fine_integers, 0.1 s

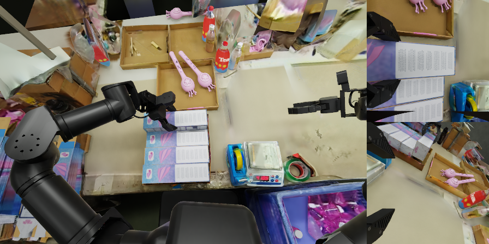R 514 -394 185, 16 76 -63, 50 -61 -61, 107. L 468 132 144, 4 -43 -90, -100 -7 -1, 80. Camera 162 18 909, 36 9 -93, 4 -100 -8
51395,-39442,18506,-22374,-5231,-4638,10720,46752,13245,14359,20547,-19133,4702,8032

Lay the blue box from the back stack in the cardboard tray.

51381,-39453,18481,-22364,-5245,-4649,10780,47489,13214,14547,20650,-19109,4210,6508
